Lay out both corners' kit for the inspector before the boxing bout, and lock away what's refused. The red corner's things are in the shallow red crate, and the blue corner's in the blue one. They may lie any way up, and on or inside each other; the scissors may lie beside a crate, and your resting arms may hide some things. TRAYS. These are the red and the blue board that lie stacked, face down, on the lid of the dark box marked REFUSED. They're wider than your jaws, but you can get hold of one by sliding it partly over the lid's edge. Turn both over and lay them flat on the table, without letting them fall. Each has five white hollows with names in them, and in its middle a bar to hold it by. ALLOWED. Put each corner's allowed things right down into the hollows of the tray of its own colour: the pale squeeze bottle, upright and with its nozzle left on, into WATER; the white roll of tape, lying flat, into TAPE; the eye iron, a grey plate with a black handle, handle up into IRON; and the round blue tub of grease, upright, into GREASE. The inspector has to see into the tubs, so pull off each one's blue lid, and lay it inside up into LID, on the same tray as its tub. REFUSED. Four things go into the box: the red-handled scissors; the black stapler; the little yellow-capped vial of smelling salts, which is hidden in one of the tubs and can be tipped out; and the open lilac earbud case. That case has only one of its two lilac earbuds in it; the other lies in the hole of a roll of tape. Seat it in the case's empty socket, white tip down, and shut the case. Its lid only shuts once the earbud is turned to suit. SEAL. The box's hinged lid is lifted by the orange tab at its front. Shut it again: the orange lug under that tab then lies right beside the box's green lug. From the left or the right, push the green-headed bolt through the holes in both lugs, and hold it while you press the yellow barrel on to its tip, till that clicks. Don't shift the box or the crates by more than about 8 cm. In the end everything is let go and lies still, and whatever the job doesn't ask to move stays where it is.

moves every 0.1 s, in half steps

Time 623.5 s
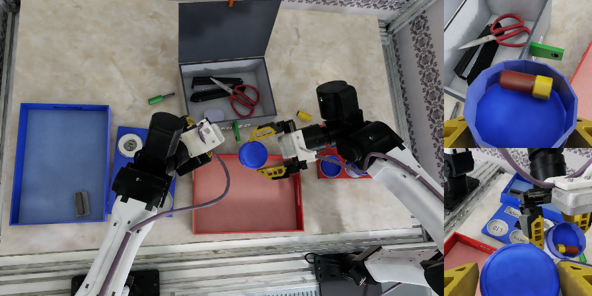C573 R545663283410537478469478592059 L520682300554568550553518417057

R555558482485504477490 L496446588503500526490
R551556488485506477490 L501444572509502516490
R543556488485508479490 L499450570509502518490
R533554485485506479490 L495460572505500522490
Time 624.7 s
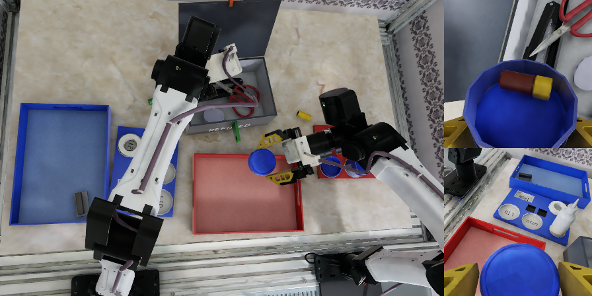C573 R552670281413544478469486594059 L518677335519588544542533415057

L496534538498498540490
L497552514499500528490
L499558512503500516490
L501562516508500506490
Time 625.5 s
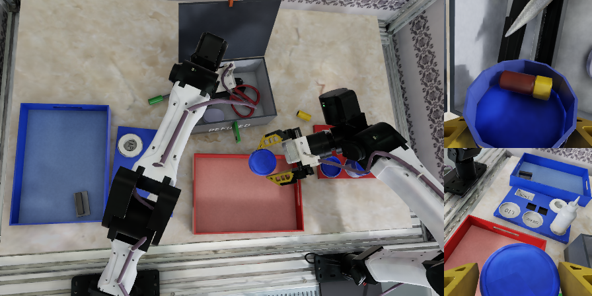C573 R552670281413545478469486594059 L516697335502593536534533412057

L512488539517508529490
L512482539514512539490
L511476531512514547490
L507474522512514551490
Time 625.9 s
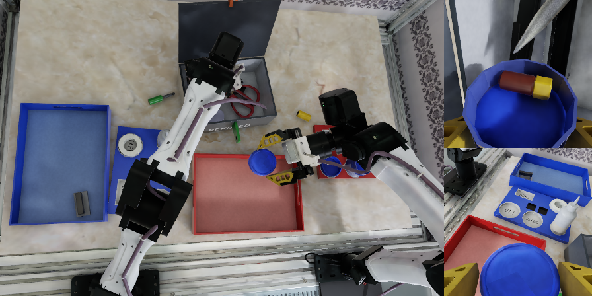C573 R552670281413545478469486594059 L518697338488591540521541411057

L501478516510514552490
L499482514510512554490
L497482514511512557490
L497480514511512557490
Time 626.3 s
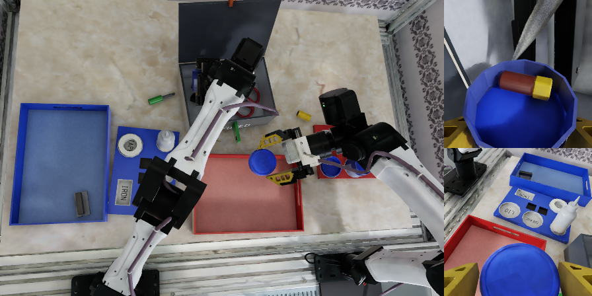C573 R552670281413545478469486594059 L520696339469585543502546411057

L501478514513514557490
L501476516515514557490
L501478516517514557490
L503476516519514557490
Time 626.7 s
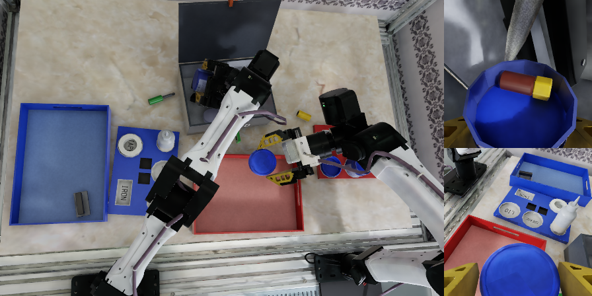C573 R552670281413545478469486594059 L521696339453574549482546413057

L507476516522514555490
L509476518522514553490
L507480518522512545490
L505488518520508537490
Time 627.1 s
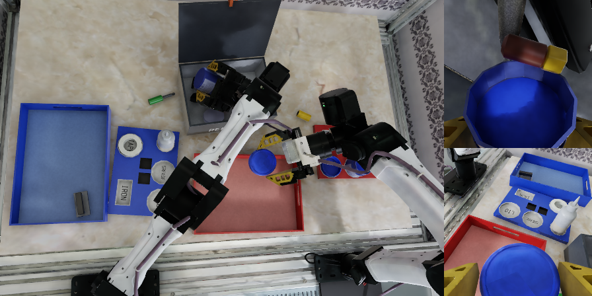C573 R552670281413545478469486594059 L523695339443560556464543417057

L501492516517504525490
L503488518517500515490
L503488516516500509490
L503492514514498507490
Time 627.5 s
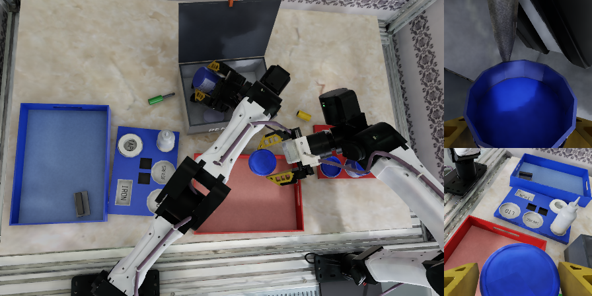C573 R552670281413544478469486594059 L522694340440555558460542419057

L505494512514498505490
L506496510512498503490
L506496506510500500490
L504494504506500498490
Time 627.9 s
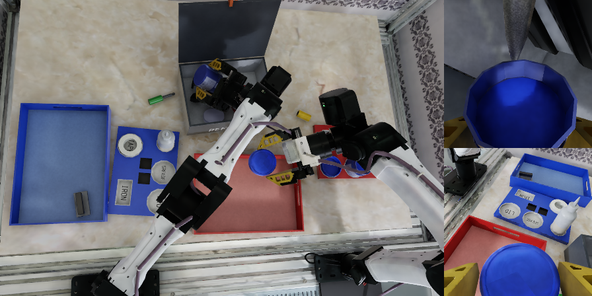C573 R552670281413544478469486594059 L523694341439551560459545421057

hold
L500494500
L500494500
L500494500
L500494500
L500494500
L500494500
L500494500
L500496500
L500494500
L492494500498496492490
L486494501497492482490
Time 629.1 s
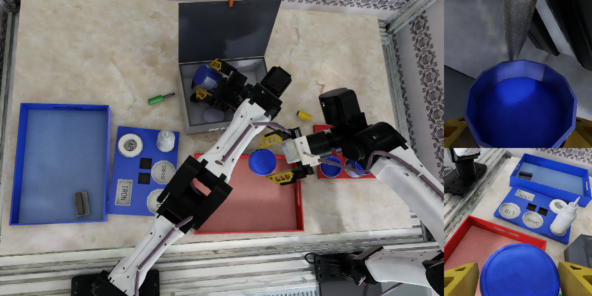C573 R552670281413544478469486594059 L523694342439551561459546421057

L484494501493488468490
L482498497490484456490
L476502495486482449490
L476506489484482445490
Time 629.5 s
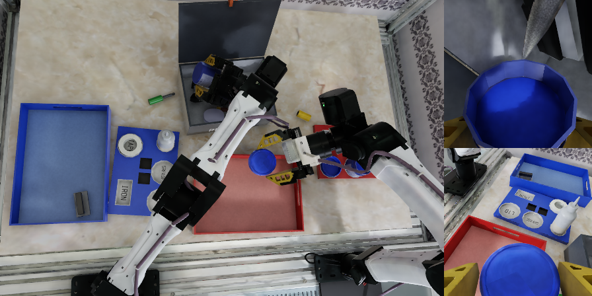C573 R552670281413544478469486594059 L521695343445562556473550418057

L483502485487482441490
L491492482489482439490
L497482480493482436490
L497482478493484436490
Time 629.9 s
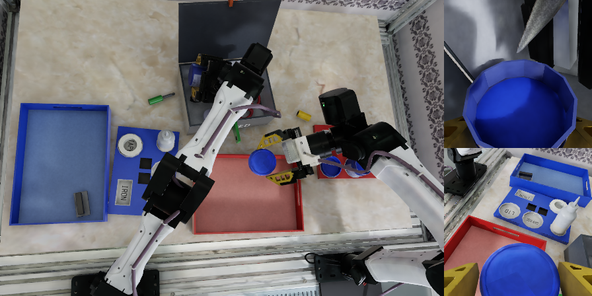C573 R552670281413544478469486594059 L518696342457577548493550413057

L499490478493484436490
L505494486495484434490
L512494495501484432490
L518492497503486430490
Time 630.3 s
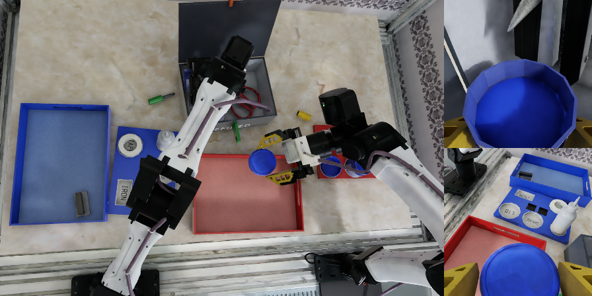C573 R552670281413544478469486594059 L515698339474587541512545411057

L518490497505486430490
L518488499507486430490
L516478501507488440490
L516470501506490450490
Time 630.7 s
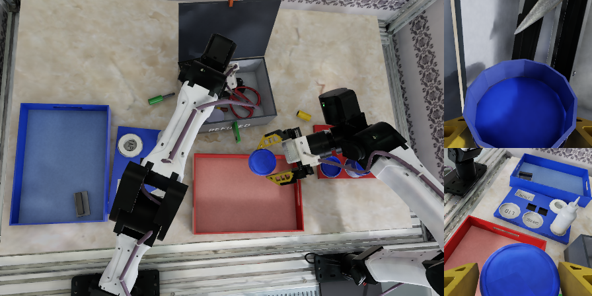C573 R552670281413544478469486594059 L515698338494591541529541414057

L514428503504494464490
L514390501505498472490
L514376499505500474490
L514384493505504470490
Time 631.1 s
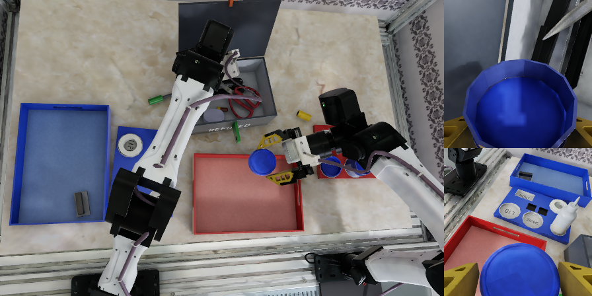C573 R552670281413544478469486594059 L516687341500590544534542416057

L506410458498508462490
L497424432496512452490
L494430412498514448490
L498436408502518448490
